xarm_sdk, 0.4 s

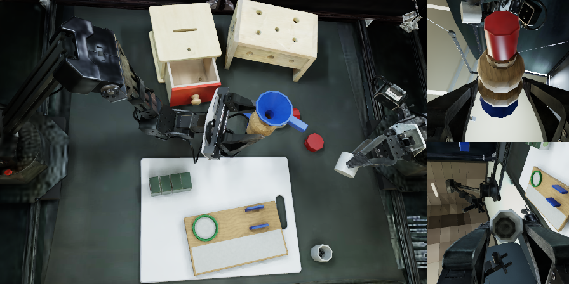R -84 -170 248, -24 93 -29, 19 -25 -95, 35. L 7 -19 218, -21 -82 54, 97 -26 -1, 52. Camera -252 200 863, 32 -18 -93, -6 -98 17
right.set_servo_cartesian([-83.7, -170.5, 247.7, -107.1, -6.5, 16.5])
right.set_gripper_position(474)
left.set_servo_cartesian([7.4, -19.0, 217.5, -1.0, 57.6, -105.8])
left.set_gripper_position(710)

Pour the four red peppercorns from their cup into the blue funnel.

right.set_servo_cartesian([-92.0, -183.8, 185.5, -119.4, -23.7, 20.9])
right.set_gripper_position(322)
left.set_servo_cartesian([7.5, -19.0, 217.4, -1.1, 57.6, -106.0])
left.set_gripper_position(541)
